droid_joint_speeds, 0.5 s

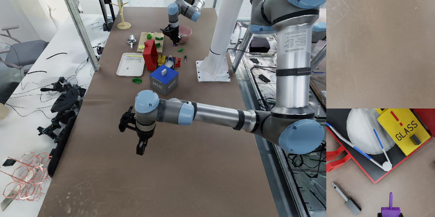R joints 28 -67 118 -106 114 22, 313 -208 127, -12 -6 -99, 70 -71 -4, 25. L joints -92 -84 -104 -90 -133 7, 475 804 275, 11 5 -99, -21 -97 -7, 87. Camera 377 1125 1005, 2 -58 -81, -100 -3 0

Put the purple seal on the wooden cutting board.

[0.15, -0.08, -0.35, 0.34, 0.20, 0.69, 1.00, 0.00, 0.00, 0.00, 0.00, 0.00, 0.00, 0.01]
